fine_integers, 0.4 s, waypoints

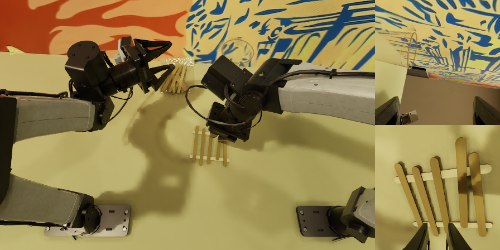R 208 -10 65, 1 24 -97, -31 -92 -23, 17. L 358 117 190, 54 -84 -4, 16 5 99, 64. Camera -13 70 587, 43 0 -90, 0 -100 1
20759,-1034,6481,-28620,4535,426,1740,35826,11700,18979,15125,5789,3139,6385

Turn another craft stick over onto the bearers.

20067,-1397,3000,-30812,2952,-330,1660,35575,11361,17766,15239,5890,2580,6372
